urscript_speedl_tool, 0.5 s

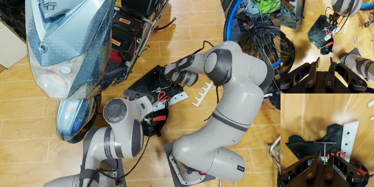R 214 1146 441, -25 96 -9, 37 0 -93, 34. L 2 791 139, 22 97 12, 94 -17 -30, 40. Camera 1212, 0 95 31, 100 0 0

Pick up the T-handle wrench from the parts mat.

speedl(in_tool([0.000, 0.000, 0.000, 0.00, 0.00, 0.00]), a=5) # right
rq_move(158) # right
speedl(in_tool([0.022, 0.036, 0.006, -0.14, -0.05, -0.10]), a=5) # left
rq_move(139) # left
